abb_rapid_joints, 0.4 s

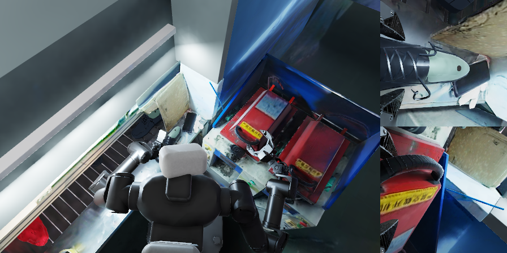R joints 29 -23 -36 -120 3 -9 48, 418 -372 233, 87 41 -29, 49 -59 64, 92. L joints -8 36 -30 -110 48 52 19, 450 134 -23, 58 -28 -76, -43 -90 0, 83. Camera -130 -47 1351, 46 3 -89, 6 -100 0
T_ROB_R: MoveAbsJ [28.7,-23.3,-36.1,-120.3,3.2,-9.3,48.5], vmax, fine, tool0;
T_ROB_R: g_MoveTo 92.4;
T_ROB_L: MoveAbsJ [-7.6,36.0,-29.9,-110.4,47.5,51.6,19.4], vmax, fine, tool0;
T_ROB_L: g_MoveTo 83.2;

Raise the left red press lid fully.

T_ROB_R: MoveAbsJ [27.8,-24.1,-39.0,-125.1,0.7,-4.2,49.4], vmax, fine, tool0;
T_ROB_L: g_MoveTo 41.9;
